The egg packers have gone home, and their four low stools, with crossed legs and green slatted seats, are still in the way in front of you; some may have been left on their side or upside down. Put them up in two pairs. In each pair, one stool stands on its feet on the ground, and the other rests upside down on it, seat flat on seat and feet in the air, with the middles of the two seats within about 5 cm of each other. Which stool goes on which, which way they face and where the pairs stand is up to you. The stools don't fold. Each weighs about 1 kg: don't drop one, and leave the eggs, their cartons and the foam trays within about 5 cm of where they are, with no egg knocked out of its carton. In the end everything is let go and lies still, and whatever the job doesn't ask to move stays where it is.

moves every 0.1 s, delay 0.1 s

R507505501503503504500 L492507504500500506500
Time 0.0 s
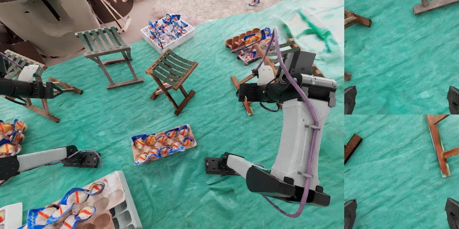C567 R581619324499587549600501500090 L360622335500591542600502496090

R514509502506505508500 L484514508500499512500
R521514504510507513500 L475521513500499519500
R521512507514507515500 L470523516501500524500
R520509510518506516500 L467521520502501528500
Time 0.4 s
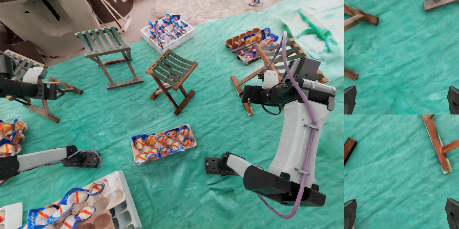C567 R589626323496585552599512488090 L355629337488591540599514498090

R518508513520505517500 L465519521502500530500
R519506513521505517500 L464517522503500531500
R518504513522505517500 L463517522503499531500
R519502512523505516500 L463517522502499531500
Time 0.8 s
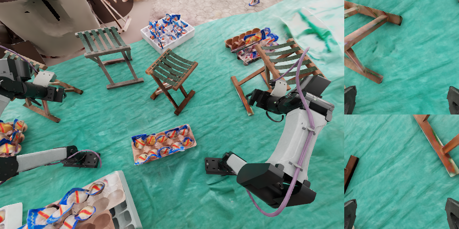C567 R598634324489576564593531479090 L346638342464585540592540496090

R519502511523505516500 L464515523502499531500
R521502510523505517500 L465513524502498531500
R523503510522506517500 L466511523502498532500
R525507510521505518500 L467509522502498532500
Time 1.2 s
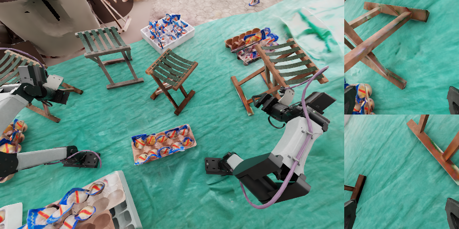C567 R606639324487561578584549476090 L336647347443573538577564495090

R526511510521505518500 L469507521503497532500
R528513510520505519500 L471505520503497532500
R529513511520505519500 L472503519503496531500
R519503510516502512500 L480496515503496523500
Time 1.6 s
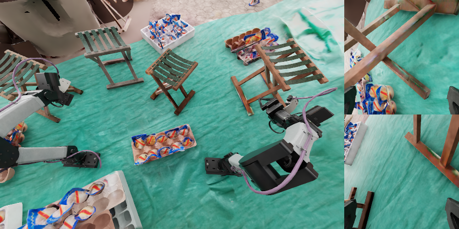C567 R616648325485546588569568476090 L327655352424554536556583493090

R519504511516501512500 L481495513503495523500
R522505511517501513500 L481496511503494525500
R518506509514500512500 L485500506502495520500
R521509509513500514500 L486502505500494520500
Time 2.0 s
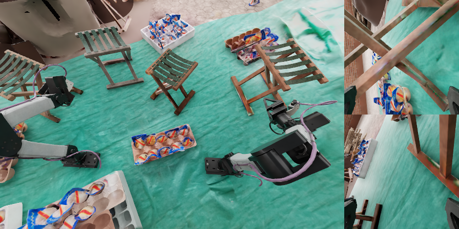C567 R623654328485534593557580481090 L322658354414538533538592493090

R524504513514500514500 L486496506502493521500
R531504518515500517500 L487497507502492523500
R536504519514500519500 L489499505500492523500
R526493515512499512500 L493492504502494517500
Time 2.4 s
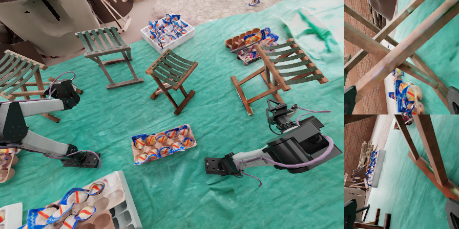C567 R631662332483522596539591486090 L318662356407522529520598491090

R530484516512498509500 L496487504503493515500
R533481516512498509500 L497487503504493515500
R530486514510498508500 L498492502502494512500
R527493511508498510500 L499496500501494510500
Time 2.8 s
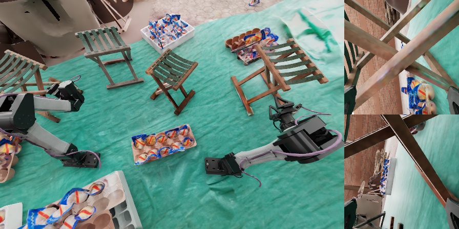C567 R641661337482511598529596495090 L316662358403509524507599491090

R522492509507498509500 L499493498502494509500
R524491510506498508500 L500496498501494508500
R519492507505498506500 L500498498500495507500
R514493507504498505500 L498496498501495506500
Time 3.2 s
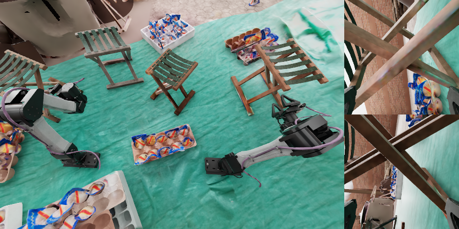C567 R648661340482504598519598499090 L315663357402502520500599489090

R510495507504498504500 L496495499502496504500
R509497508503498503500 L495496500502496503500
R507498508502498503500 L495496501502497503500
R507497508502498502500 L495498501502497503500
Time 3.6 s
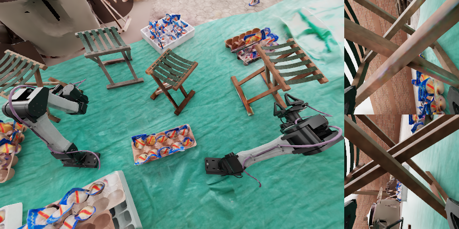C567 R651661342482501598514599501090 L315662357402498518496599489090

R507498508502498502500 L494500500501497503500
R507500509502498502500 L492499499502496502500
R504501508502498502500 L493498500502497502500
R501500506 L495497500502498501500
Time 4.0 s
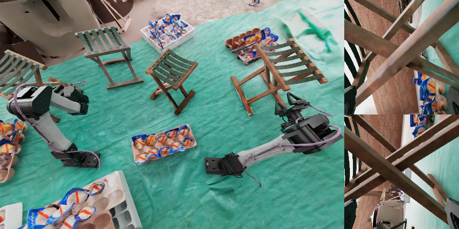C567 R654661343482499598510599503090 L314663357401496516494599488090

R500498504 L496498501
R500498504 L497499500
R500498504 L497499500
R500499504 L497499501
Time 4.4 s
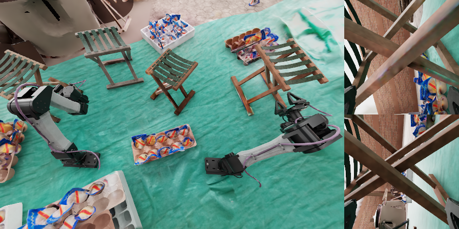C567 R654661344482499598510599503090 L314663357401496516494599488090

R499500503 L497499501
R499501502
hold
hold
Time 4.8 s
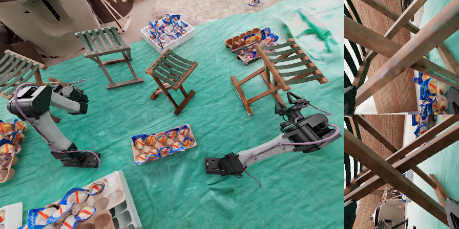C567 R654661344480498598510599504090 L313662357401495515494599489090

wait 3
R497496514500500499500 L487498503501499500500
R493492528501499498500 L473496506
R494493527 L474496506
R495496528 L474499508
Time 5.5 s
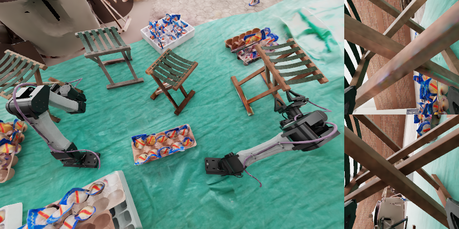C567 R651658351476497597514599506090 L306660357401495510494599492090

R500501524500503501500 L479502511499504500500
R502502524499504502500 L479502513499505499500
R505502515499505502500 L486503510499504499500
R502502515499504502500 L488503509499504499500
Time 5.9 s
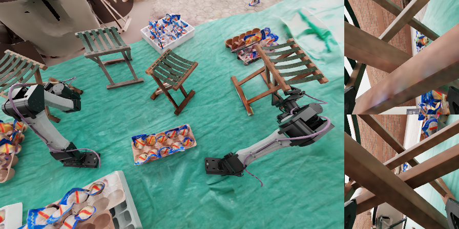C567 R649657358476497597514599507090 L299660358401495510494599491090

R503502513499504502500 L490502509499505499500
R504501513499504502500 L489502509500504499500
R503502512499503502500 L489502507500503499500
R503502510498503502500 L492502508500504499500
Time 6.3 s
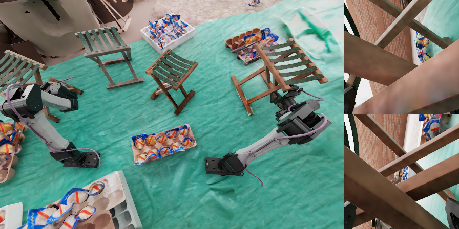C567 R648657362476496597515599507090 L295660359401495510494599491090

R504503509498503502500 L493503508499504499500
R503503509498503502500 L493503507499504499500
R503502509499503501500 L492502507500503499500
R503503508499503501500 L494502506
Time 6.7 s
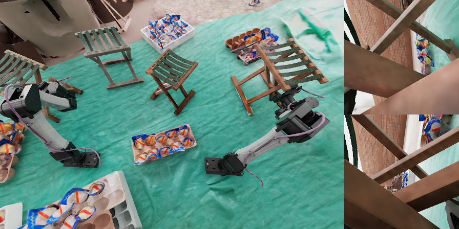C567 R648657365476497597514599507090 L292660360401495511494599491090

R504504505499503501500 L496502505
R504504502499503501500 L499502504
R505503501499503501500 L499502504
R504502501 L500502504
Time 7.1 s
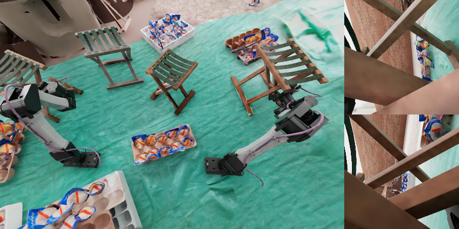C567 R648657366477497597514599506090 L292660361401495512494599491090

R504502501 L500502503
R503502500 L501502502
R502501500 L501501502
hold
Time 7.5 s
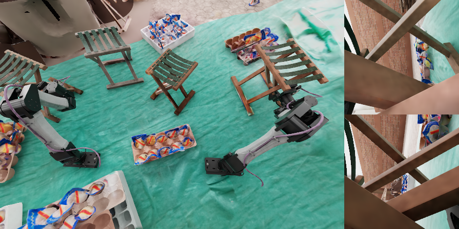C567 R649657366479497598513599505090 L291660362401496513495599492090

hold
hold
hold
R500500500500499500460 L500500500500500500460
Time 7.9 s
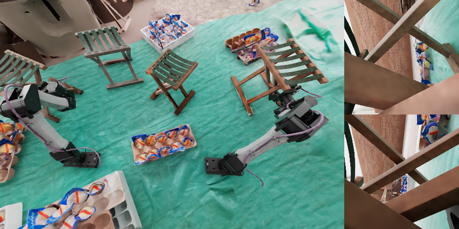C567 R649658366479498598513599505090 L292661362401496513495599491090

R500500500500499500460 L500500500500500500460
R499497500501500499460 L500499500499500501460
R500496500501500499460 L500499500498500501460
R500497500501500499460 L500499500498500501460
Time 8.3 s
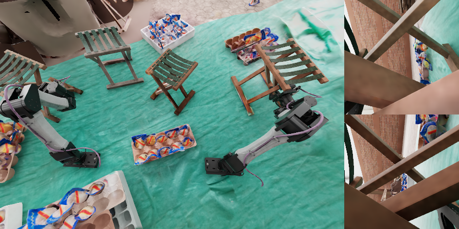C567 R649658366479498598512599504073 L292661362401496513495600493072

R500483500503500495490 L500482500505500502490
R500469500506500492490 L500466500512501504490
R498456500506500491490 L502452501513501504490
R496442500506500490490 L503438502514501504490
R487430502507499486490 L509427508517502501490
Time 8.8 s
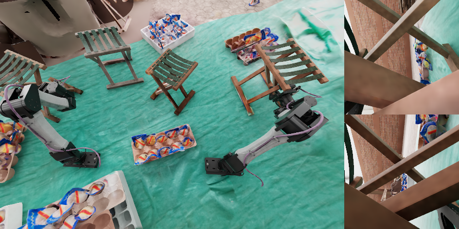C567 R649658366479499598512599504073 L292660362401497513496600491072

R478419504508498482490 L515420513522502500490
R479423502510498482490 L513427512524501501490
R483427500511497482490 L511434510527501503490
R477421500516496475490 L514427511536501503490
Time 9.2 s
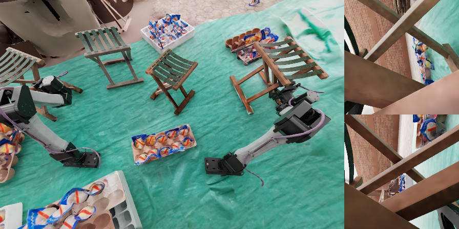C567 R645655368479504598511599498073 L294655364401503516500599485072

R482422498517497475490 L510428507536500504490
R485422497517497476490 L509428506535500504490
R488422497518497477490 L507428505534499506490
R491423496518497478490 L504427503534499506490
